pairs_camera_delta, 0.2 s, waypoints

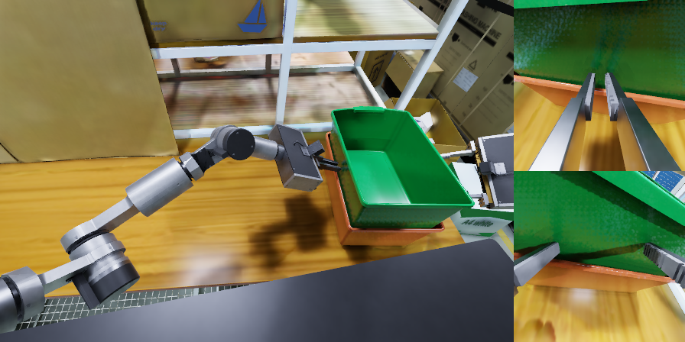R 431 15 601, -88 10 47, 5 -95 30, 92. L 200 -12 629, 86 16 48, 18 78 -60, 11. Base. Head -10 52. Camera 655, 0 -61 -79

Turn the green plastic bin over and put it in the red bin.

R: position x=+1 y=+0 z=+2 rotation rx=+0.3 ry=-0.3 rz=+0.0 | L: position x=-2 y=+0 z=+0 rotation rx=+0.1 ry=+0.1 rz=+0.1 grip=+1 | base forward=+0 left=+0 turn_left=+0.0 | head pan=+0.1 tilt=-0.1
